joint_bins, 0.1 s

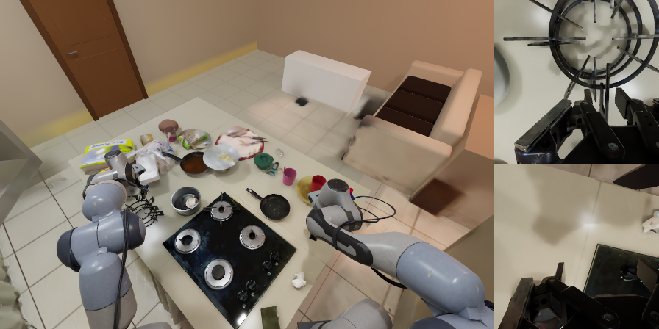R joints 29 -27 -31 -151 -16 127 -49, 392 -344 207, 0 0 -100, -87 50 0, 88. L joints 12 39 7 -83 -6 123 18, 684 550 118, 0 0 -100, -5 100 0, 35. Camera -42 -4 1139, 68 -4 -73, -6 -100 0

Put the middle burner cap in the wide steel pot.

128 128 128 128 128 128 128 254 128 126 128 128 128 126 128 101
